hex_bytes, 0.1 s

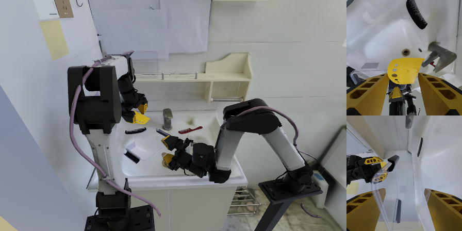R -37 488 509, -79 -1 62, -2 100 -1, 74. L -152 388 597, 18 98 13, 46 -20 87, 55. Camera 577, 0 54 84, 100 0 0

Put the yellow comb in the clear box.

8067FE7FD7FA8077FA48F70776C82685D80984A7CF
